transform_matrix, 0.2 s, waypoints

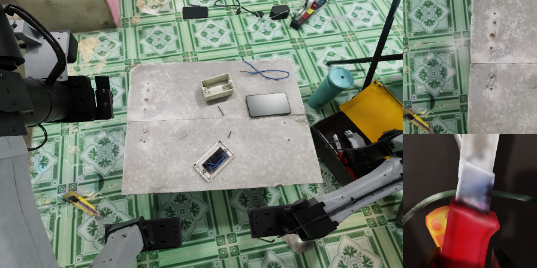R 174 -591 -205, -5 3 -100, 14 -99 -4, 35. L 277 249 297, 46 0 -89, -2 -100 -1, 98. Camera 79 64 668, 29 -7 -95, -10 -99 4
right matrix: 0.989 0.138 -0.048 0.174 0.140 -0.990 0.029 -0.591 -0.044 -0.035 -0.998 -0.205; gripper: 0.035
left matrix: 0.886 -0.016 0.464 0.277 -0.020 -1.000 0.004 0.249 0.464 -0.013 -0.886 0.297; gripper: 0.098

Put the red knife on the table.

right matrix: 0.985 0.155 -0.073 0.172 0.158 -0.987 0.043 -0.585 -0.065 -0.054 -0.996 -0.198; gripper: 0.000
left matrix: 0.885 -0.016 0.465 0.277 -0.021 -1.000 0.004 0.249 0.465 -0.013 -0.885 0.298
